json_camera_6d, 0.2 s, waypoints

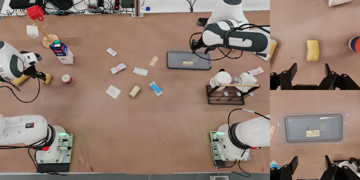R 384 -224 961, 2 36 93, 100 5 -4, 68. L -626 -76 1061, 2 35 94, 97 21 -10, 71. Camera 1038, -2 -36 -93
{"right": {"position": [0.384, -0.224, 0.961], "rotation": [0.062, -0.932, 0.356, 0.998, 0.052, -0.037], "gripper": 0.068}, "left": {"position": [-0.626, -0.076, 1.061], "rotation": [0.234, -0.911, 0.339, 0.972, 0.213, -0.098], "gripper": 0.071}}

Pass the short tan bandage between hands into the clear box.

{"right": {"position": [0.384, -0.225, 0.961], "rotation": [0.062, -0.932, 0.356, 0.998, 0.053, -0.037], "gripper": 0.068}, "left": {"position": [-0.624, -0.069, 1.096], "rotation": [0.249, -0.905, 0.344, 0.968, 0.226, -0.105], "gripper": 0.070}}
